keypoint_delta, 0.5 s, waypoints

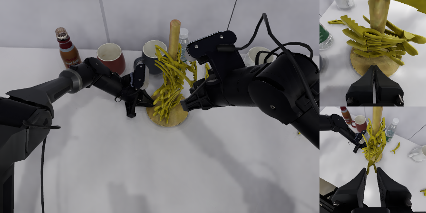R 90 416 299, -27 81 52, 89 0 46, 23. L -16 675 430, 72 70 1, -1 2 -100, 0. Camera 695, 2 85 53, 100 -2 0

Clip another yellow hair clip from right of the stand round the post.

R499494502519496515479496494 L499507499495503498495504498
